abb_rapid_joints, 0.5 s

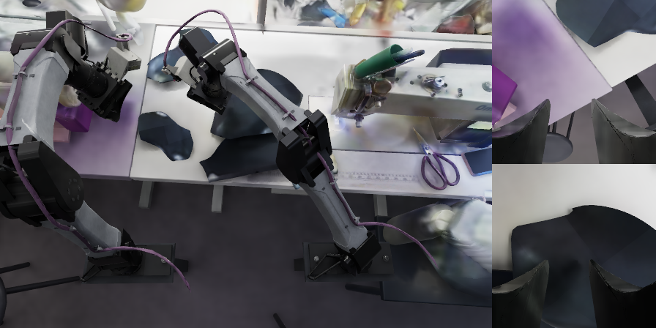R joints 40 146 143 -70 0 -25, 411 53 75, 23 21 -95, 90 -43 12, 41. L joints 8 104 96 -73 11 47, 348 319 150, 18 -17 -97, -65 -76 2, 41. Camera -26 -10 818, 33 -1 -94, -1 -100 0
T_ROB_R: MoveAbsJ [40.5,145.5,142.9,-69.6,-0.5,-24.9], vmax, fine, tool0;
T_ROB_R: g_MoveTo 40.9;
T_ROB_L: MoveAbsJ [7.5,104.3,95.7,-72.6,11.3,46.9], vmax, fine, tool0;
T_ROB_L: g_MoveTo 40.9;

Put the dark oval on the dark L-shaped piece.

T_ROB_R: MoveAbsJ [40.9,147.5,136.5,-64.3,0.1,-24.1], vmax, fine, tool0;
T_ROB_R: g_MoveTo 41.8;
T_ROB_L: g_MoveTo 42.1;
